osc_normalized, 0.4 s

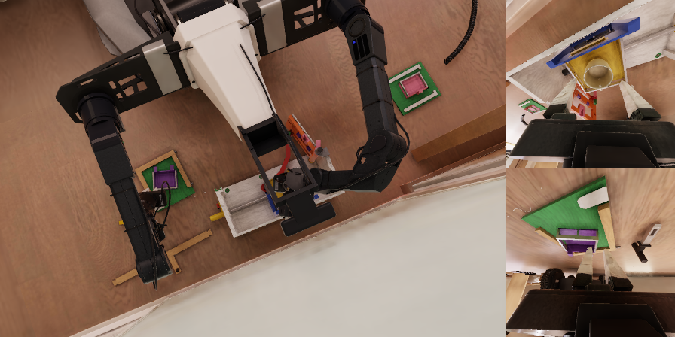R 67 -351 65, -47 17 -87, -32 -95 -1, 17. L 249 46 179, 0 1 -100, -46 -89 -1, 70. Camera 328 -115 1494, -13 6 -99, 42 91 0

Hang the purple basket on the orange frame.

[0.000, 0.000, 0.000, 0.000, 0.000, 0.000, 0.64, 0.010, -0.011, 0.026, -0.007, -0.004, 0.002, -0.38]
